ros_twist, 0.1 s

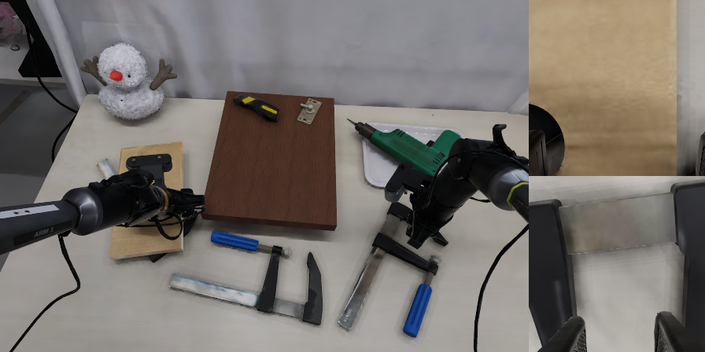R 378 -305 63, -3 1 -100, 86 -52 -3, 29. L 378 198 46, 40 9 -91, 22 -98 0, 67. Camera 90 -34 664, 53 6 -85, 11 -99 0

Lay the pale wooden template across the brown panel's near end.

right_twist: {linear: {x: 0.000, y: 0.000, z: 0.000}, angular: {x: 0.00, y: 0.00, z: 0.00}}
right_gripper: {position: 0.028}
left_twist: {linear: {x: -0.001, y: -0.002, z: 0.004}, angular: {x: 0.00, y: 0.00, z: 0.00}}
left_gripper: {position: 0.066}
